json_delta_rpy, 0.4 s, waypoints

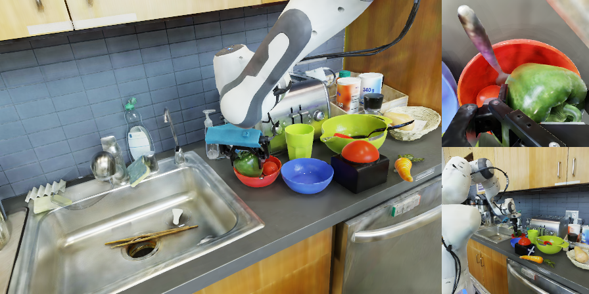R 637 224 50, 14 -14 -98, 76 65 1, 79. Camera -25 587 481, 83 -36 -43, -45 -89 -12

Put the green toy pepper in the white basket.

{"arm": {"position": {"x": -15.5, "y": 1.9, "z": 111.0}, "rotation": {"roll": -0.6, "pitch": 0.4, "yaw": -1.4}, "grip": 0.45}}
